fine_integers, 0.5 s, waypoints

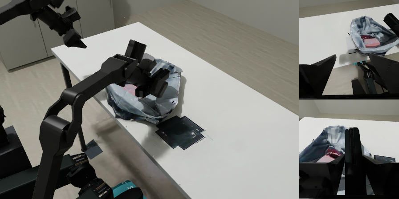R 550 -23 138, 72 23 -66, 24 -97 -7, 35. L 420 282 221, 62 -14 -77, -20 -98 1, 86. Camera 58 -688 742, 45 62 -64, 81 -59 0
54957,-2269,13780,-27033,-2929,-12071,3539,42039,28176,22092,28687,-2846,10328,8600

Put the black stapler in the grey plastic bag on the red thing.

56002,2814,13142,-26390,-3481,-12095,0,42040,28197,22082,28704,-2843,10316,8600
